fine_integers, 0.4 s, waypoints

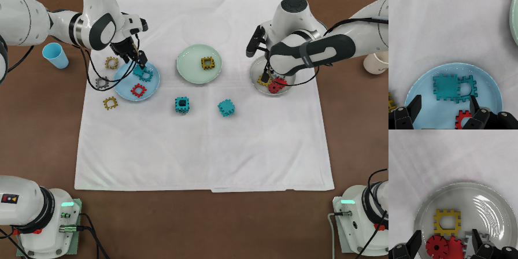R 499 -249 59, -1 0 -100, 90 -44 0, 75. L 549 269 62, -5 -14 -99, -48 -86 14, 73. Camera -86 26 1031, 34 1 -94, -1 -100 -2
49878,-24881,5886,26663,16608,-97,7498,54885,26898,6193,28995,-7553,-255,7349

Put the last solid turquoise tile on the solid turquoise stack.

49883,-24875,5883,26662,16607,-97,7465,54840,26398,2535,28741,-7341,-395,6477
